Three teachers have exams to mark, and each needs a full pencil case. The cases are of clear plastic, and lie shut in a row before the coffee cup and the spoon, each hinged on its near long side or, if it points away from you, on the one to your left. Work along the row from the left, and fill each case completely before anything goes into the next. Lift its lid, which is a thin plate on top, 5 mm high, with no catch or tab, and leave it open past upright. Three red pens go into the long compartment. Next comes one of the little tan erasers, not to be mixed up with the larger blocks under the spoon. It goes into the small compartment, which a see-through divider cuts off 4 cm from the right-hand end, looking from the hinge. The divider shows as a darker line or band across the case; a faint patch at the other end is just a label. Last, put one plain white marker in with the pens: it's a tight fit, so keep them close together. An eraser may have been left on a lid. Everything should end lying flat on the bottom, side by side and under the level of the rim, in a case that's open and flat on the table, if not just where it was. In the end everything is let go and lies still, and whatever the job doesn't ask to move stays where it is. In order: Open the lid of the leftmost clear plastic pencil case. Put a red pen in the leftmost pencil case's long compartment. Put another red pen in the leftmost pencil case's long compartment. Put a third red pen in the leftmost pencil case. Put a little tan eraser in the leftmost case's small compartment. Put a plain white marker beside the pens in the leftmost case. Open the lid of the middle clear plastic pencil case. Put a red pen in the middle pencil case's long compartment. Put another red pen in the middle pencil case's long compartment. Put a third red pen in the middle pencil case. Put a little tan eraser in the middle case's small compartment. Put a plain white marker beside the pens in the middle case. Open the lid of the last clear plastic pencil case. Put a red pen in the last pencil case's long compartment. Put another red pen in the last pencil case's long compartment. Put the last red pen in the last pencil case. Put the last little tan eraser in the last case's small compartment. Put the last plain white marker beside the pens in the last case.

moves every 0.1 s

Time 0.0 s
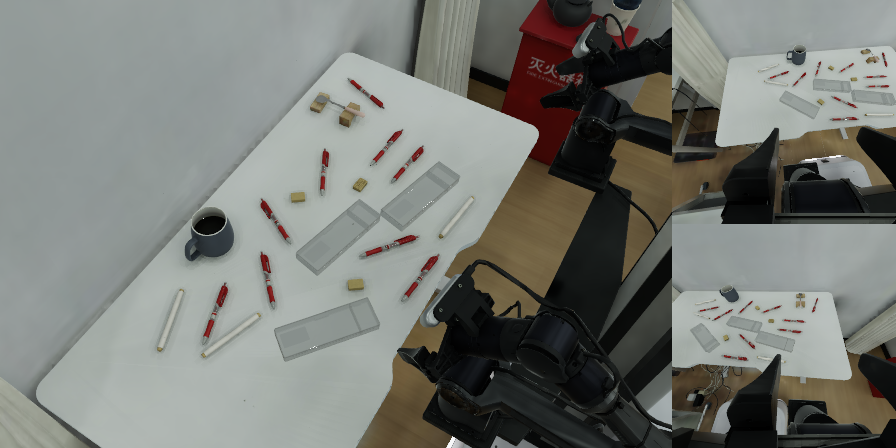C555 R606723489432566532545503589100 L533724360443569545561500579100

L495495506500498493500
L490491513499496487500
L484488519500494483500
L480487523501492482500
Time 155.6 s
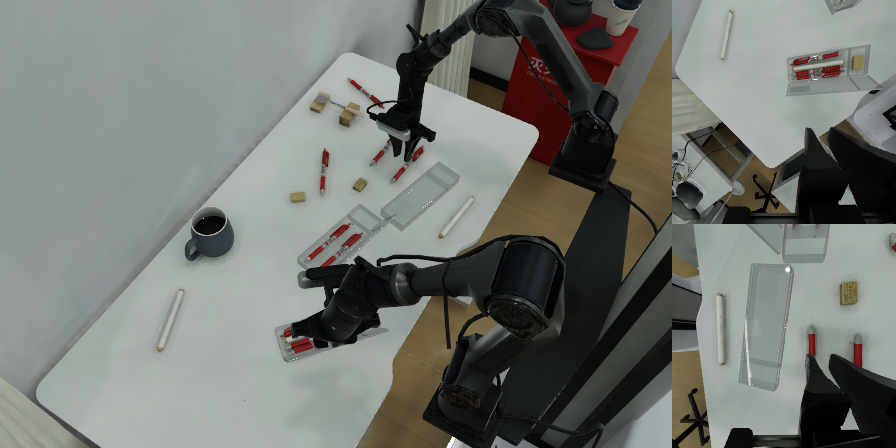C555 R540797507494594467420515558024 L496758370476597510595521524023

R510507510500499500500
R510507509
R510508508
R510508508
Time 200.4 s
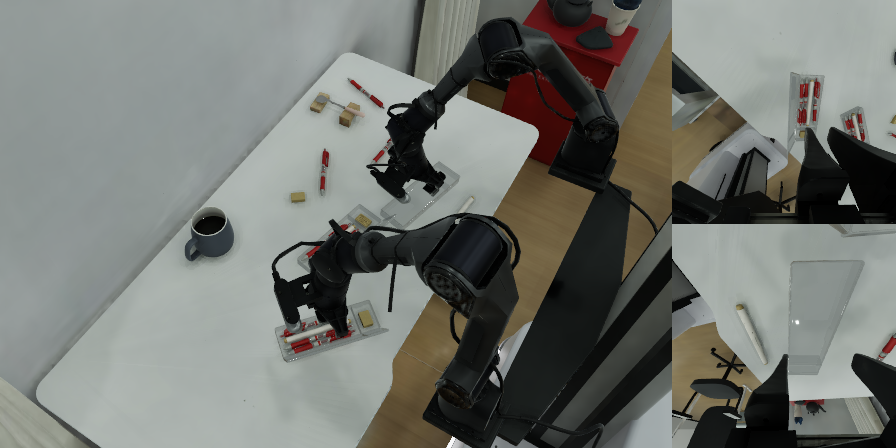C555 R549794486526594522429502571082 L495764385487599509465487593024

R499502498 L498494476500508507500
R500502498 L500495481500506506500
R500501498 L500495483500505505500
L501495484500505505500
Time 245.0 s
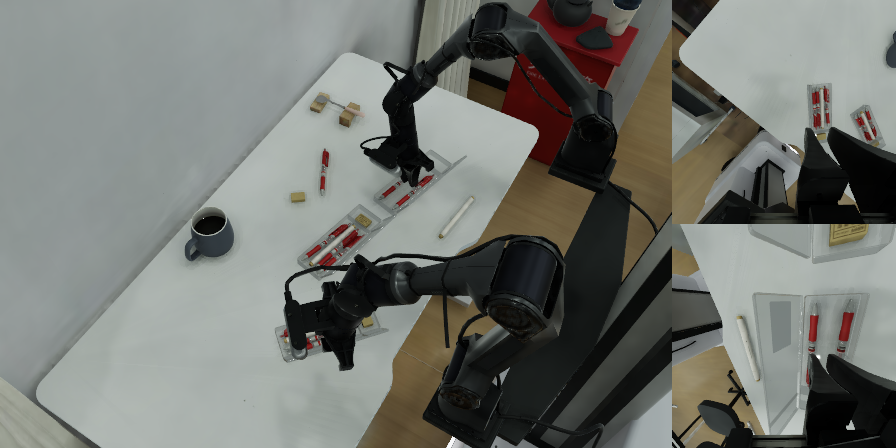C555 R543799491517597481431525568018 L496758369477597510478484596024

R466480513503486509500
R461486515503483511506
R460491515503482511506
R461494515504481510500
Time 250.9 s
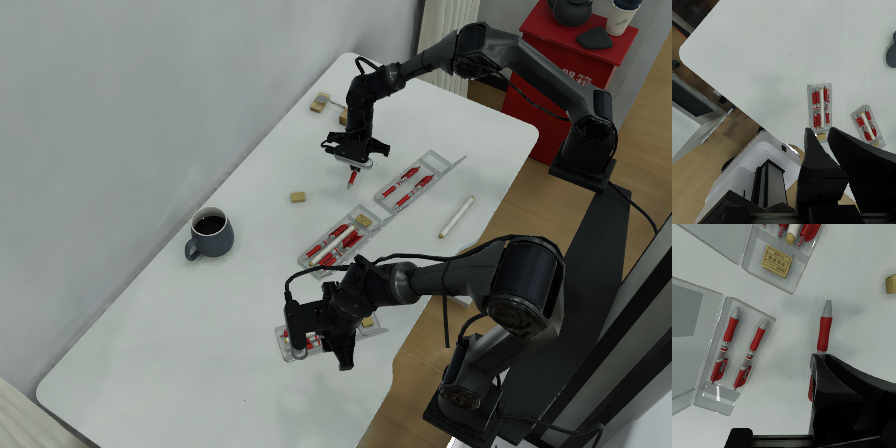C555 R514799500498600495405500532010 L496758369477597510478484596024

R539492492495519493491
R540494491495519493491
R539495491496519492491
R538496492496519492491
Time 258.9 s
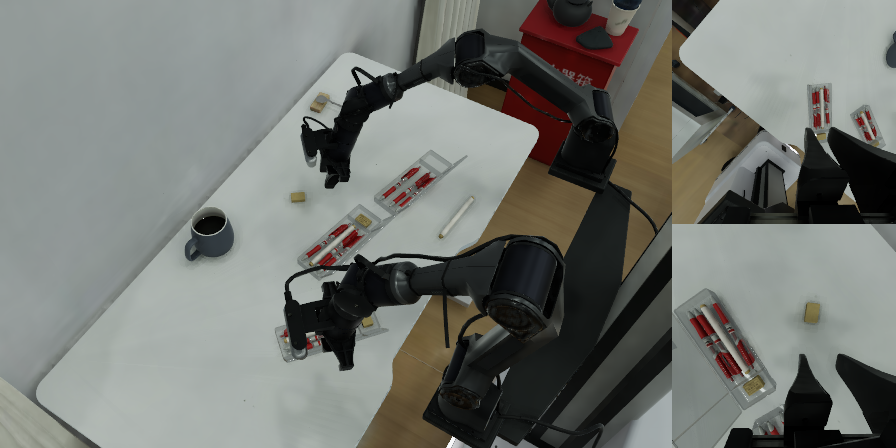C555 R494795489471595493476500597042 L496758369477597510478484596024

R474504497500507507500
R476505498500506506500
R476505498500506506500
R481504498500504505500
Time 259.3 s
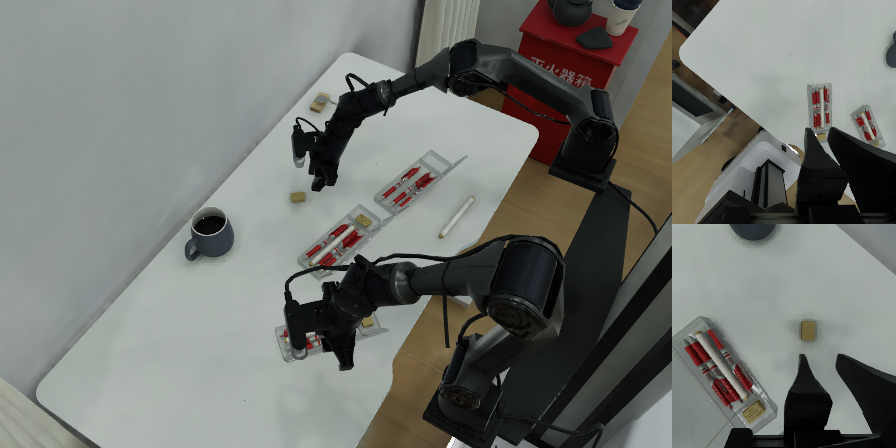C555 R487797488465594494483500599042 L496758369477597510478484596024

R484503498500503504500
R486503498501502504500
R487503498501502503500
R488504498501502503500
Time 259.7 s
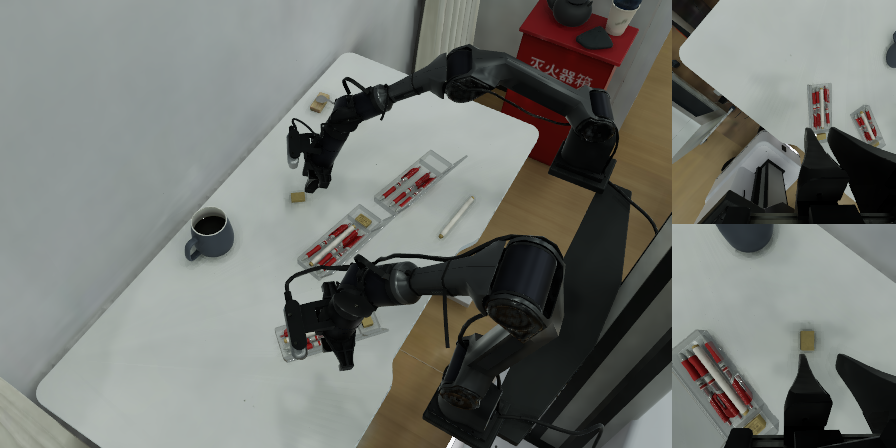C555 R484798488463593494486500599042 L496758369477597510478484596024

R488504498500502503500
R489504498500502503500
R491503498
R494502498
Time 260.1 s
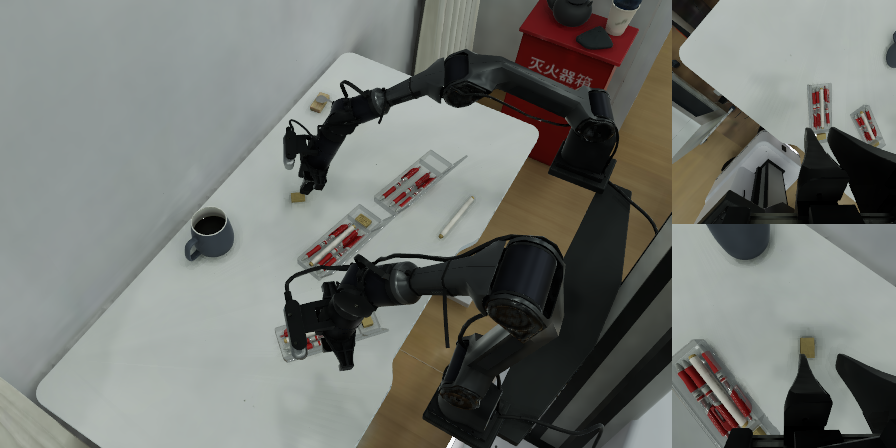C555 R481799488461592495488501599042 L496758369477597510478484596024

R495501498
R496501498
R497501498
R497501498
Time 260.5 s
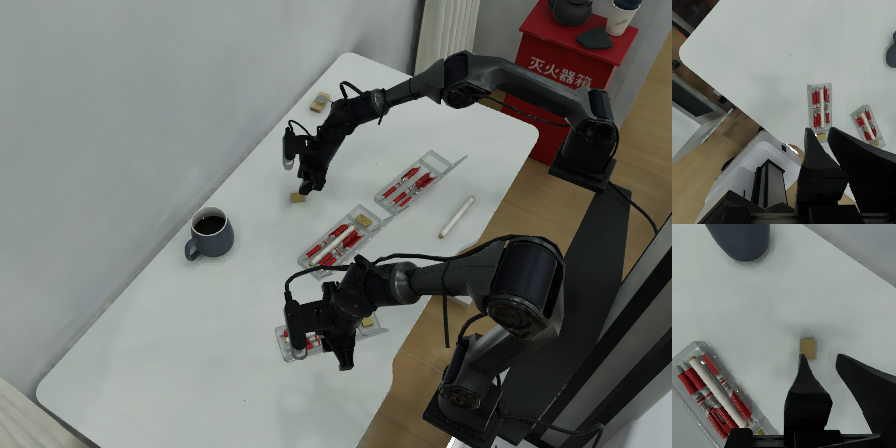C555 R480799488460592495488500599042 L496758369477597510478484596024

R498501499
R498500500
R498500500
hold
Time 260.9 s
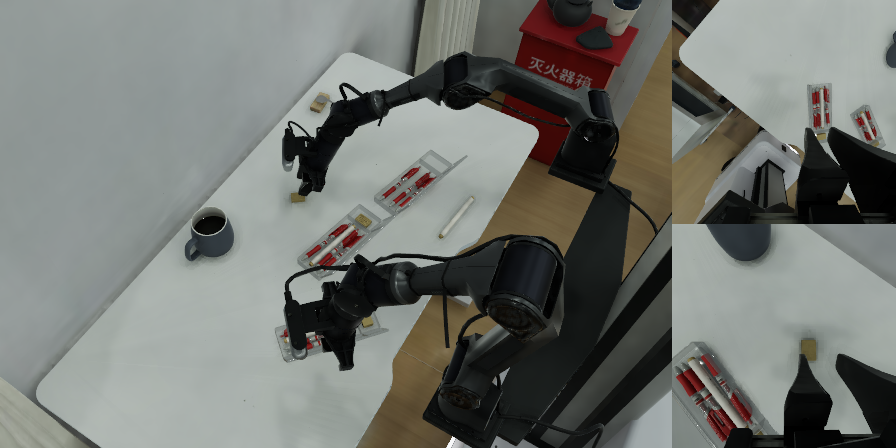C555 R480799487460592495488500599042 L496758369477597510478484596024

hold
hold
hold
R494512498
R488524495
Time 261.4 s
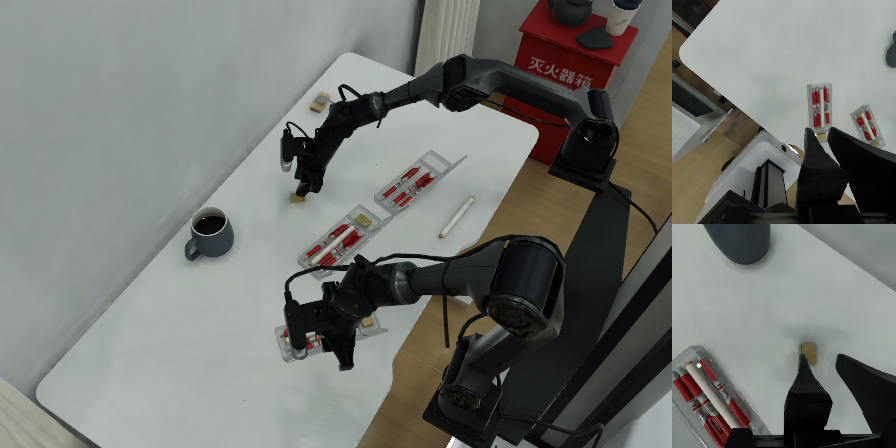C555 R478801487458591496488499599042 L496758369477597510478484596024

R491524494
R498520495
R501511497
R500504499
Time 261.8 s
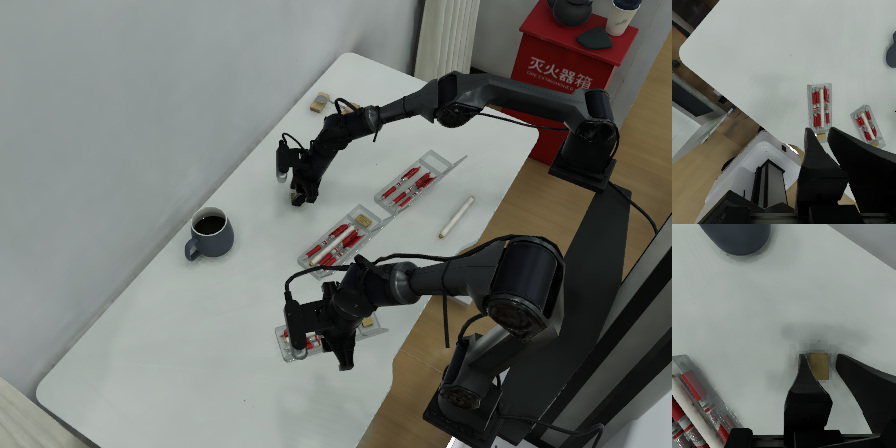C555 R476807486459591496488499599042 L496758369477597510478484596024

R501502499
R501503499
R502503499
R503503499
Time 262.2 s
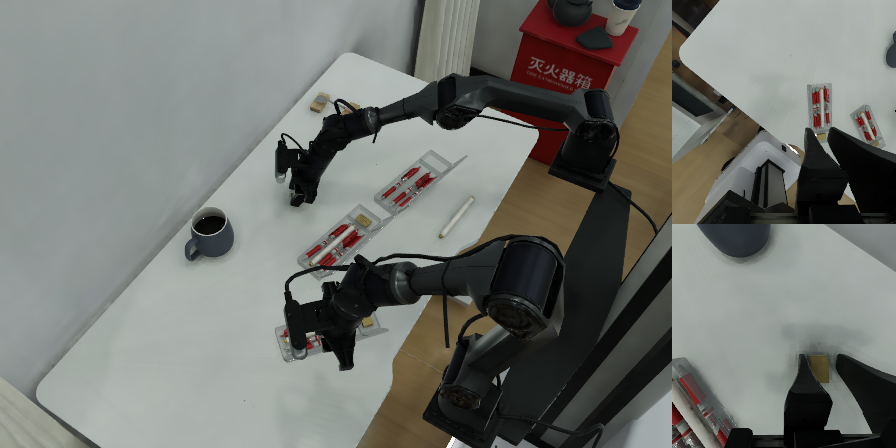C555 R475807486458591496488499599042 L496758369477597510478484596024

R504502499500500498469
R503501500500500498469
R503501500500500498482
R503501500500500499490
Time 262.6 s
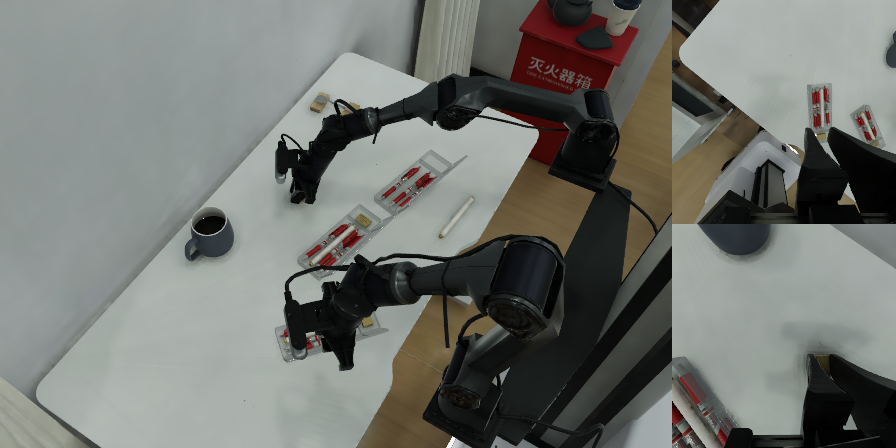C555 R475808486459591496488499599021 L496758369477597510478484596024

R502501500500500499490
R502501500500500499490
R508489505499502499490
R513477509499503499490
R519473514499508500490
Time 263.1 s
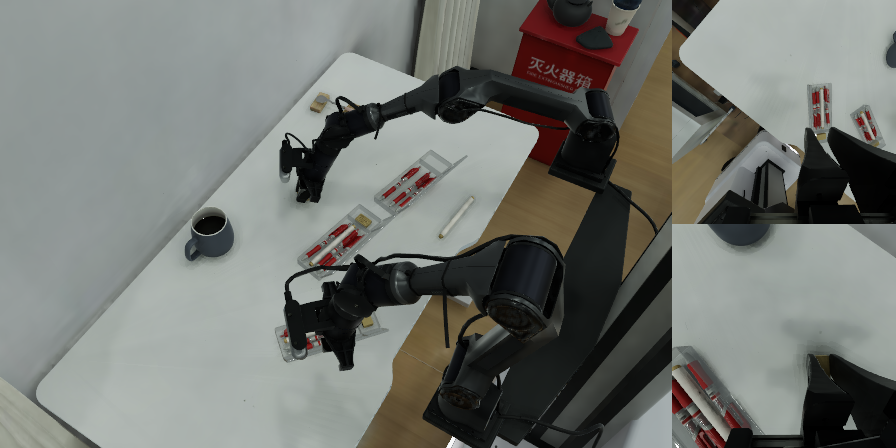C555 R479806486462593496488500599021 L496758369477597510478484596024

R519471517500513502490
R522477521500519502490
R525484523500521501490
R528489524500523501490
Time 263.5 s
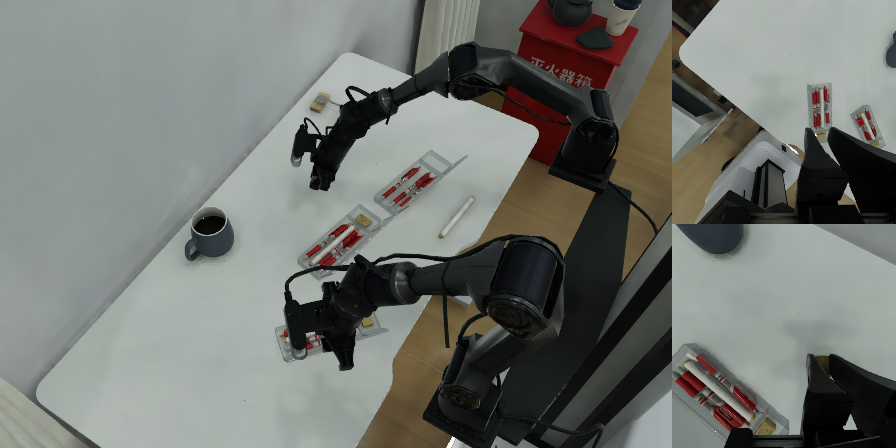C555 R489799491464593503508500600021 L496758369477597510478484596024

R529490524500523502490
R529491523500523503490
R527493522500522503490
R517494516500515503490
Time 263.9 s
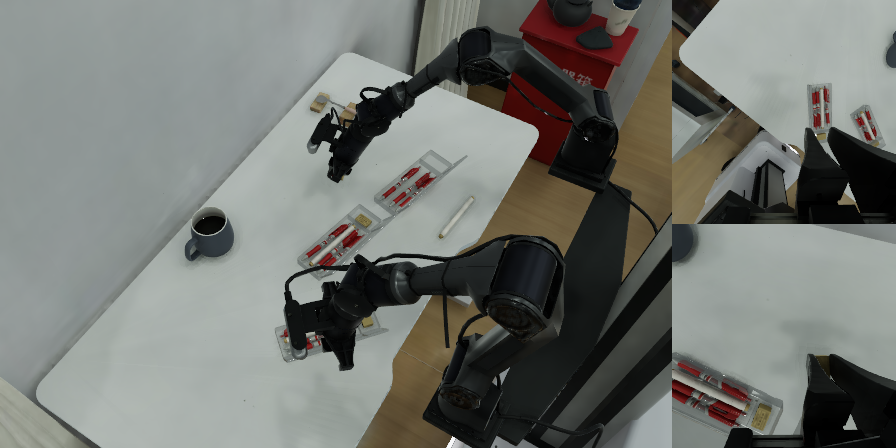C555 R499798497466593514533498594021 L496758369477597510478484596024

R514496515500513503490
R514497513500512503490
R514497513499512503490
R511497511499510503490
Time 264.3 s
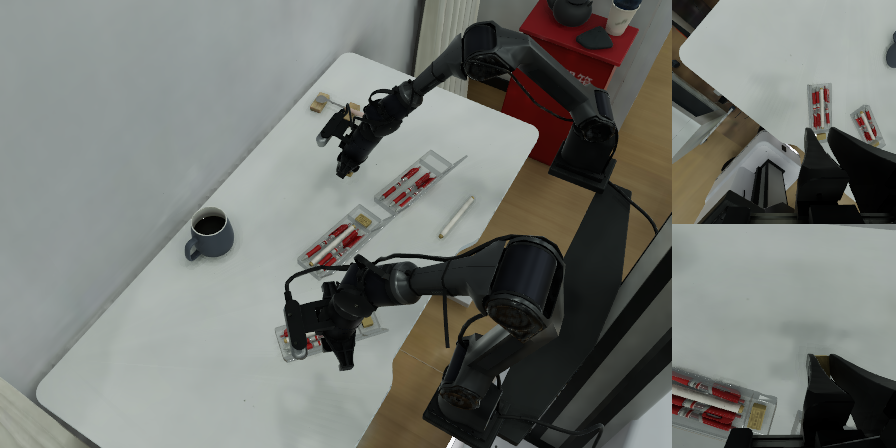C555 R505798500467593519545498589021 L496758369477597510478484596024

R508498510500507503490
R506500509500506502490
R505501508500505502490
R506501508500505502490
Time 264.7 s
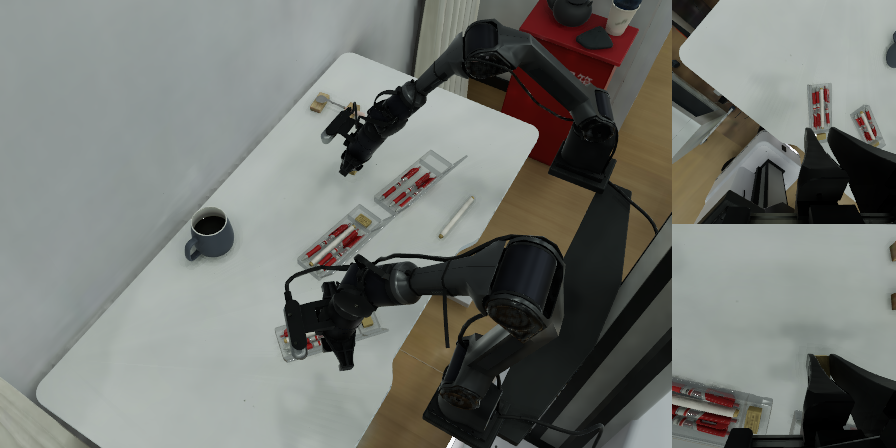C555 R507799502467592521550498586021 L496758369477597510478484596024

R506502507499505502490
R507502507499505502490
R505500506499504501490
R503499505
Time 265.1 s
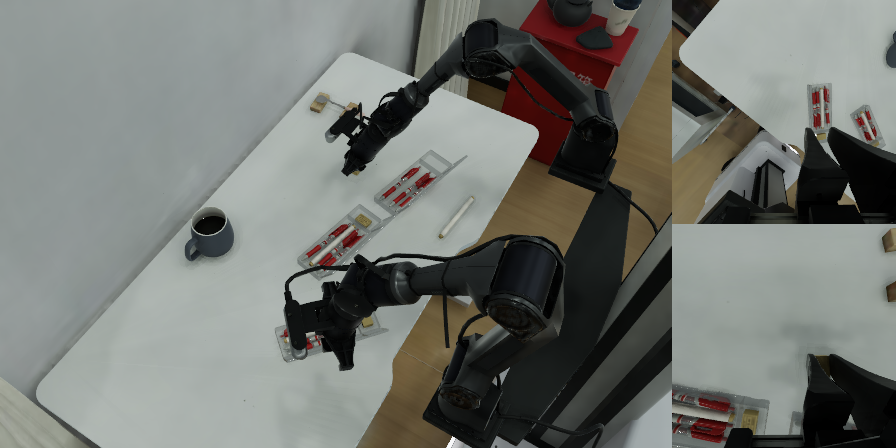C555 R509800503467592523554499584021 L496758369477597510478484596024

R501498504
R500497504
R500497503
R501498502
hold
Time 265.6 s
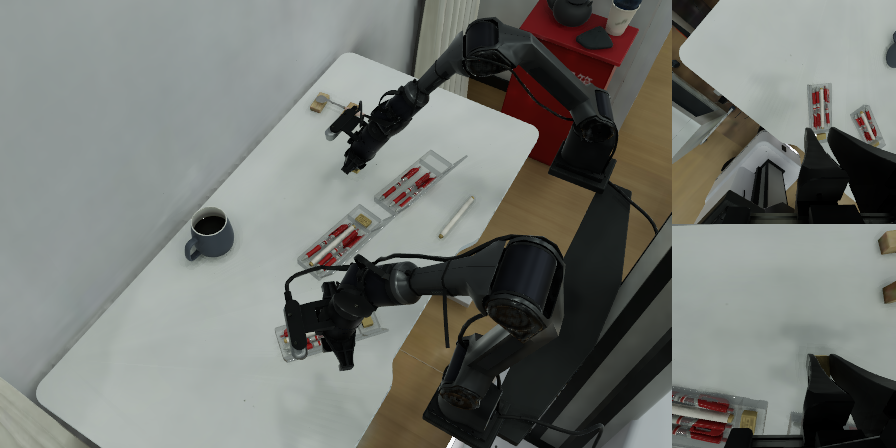C555 R509799504467592523555499584021 L496758369477597510478484596024

hold
hold
hold
R499507501
R498512503
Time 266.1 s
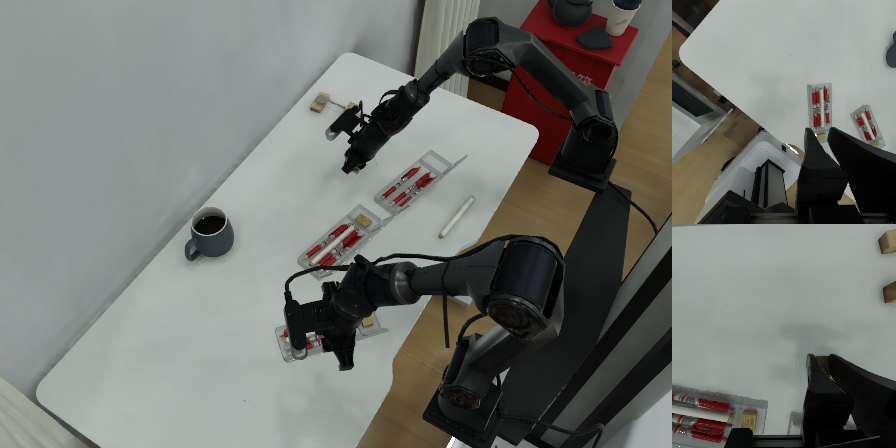C555 R509799504467592522555499584021 L496758369477597510478484596024

R498516503
R498517503
R497512502
R496510502
